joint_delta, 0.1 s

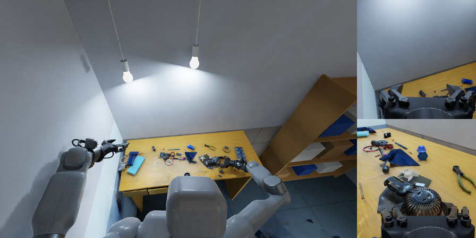R joints 26 31 -110 57 91 28 -53, 587 -330 18, 43 75 -50, 87 -50 0, 73. L joints 34 74 -6 -115 -136 27 33, 415 334 517, 78 -23 -59, -26 -97 3, 89. Camera -84 11 1212, 70 0 -71, 2 -100 1

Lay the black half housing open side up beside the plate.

R553473493537477468499491
